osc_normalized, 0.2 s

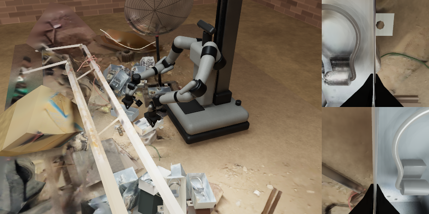R 475 -243 104, 14 -15 -98, 71 71 0, 2. L 380 80 145, -2 -1 -100, -35 94 0, 2. Camera 832 1502 1317, -28 -78 -56, -94 34 0

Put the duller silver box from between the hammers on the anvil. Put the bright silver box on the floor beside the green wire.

[-0.045, 0.114, 0.155, 0.004, 0.000, 0.011, 1.00, -0.006, 0.121, 0.101, 0.001, -0.003, -0.002, 1.00]
